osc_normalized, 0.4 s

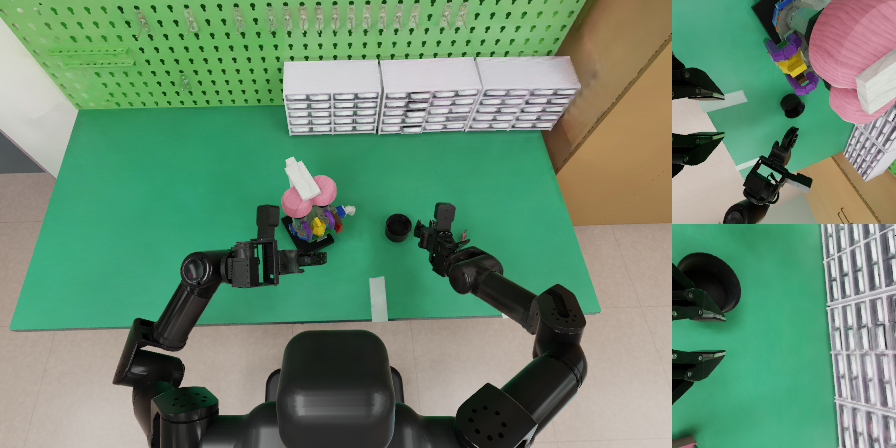R 603 -283 94, 77 6 -64, 1 -100 -8, 30. L 411 44 296, 34 -67 -66, -26 -74 62, 34. Camera 28 -7 1248, 45 0 -89, 0 -100 0

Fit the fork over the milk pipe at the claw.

[-0.065, -0.278, -0.041, -0.034, 0.050, -0.113, 0.44, -0.061, -0.134, 0.069, -0.043, 0.204, 0.114, 0.38]
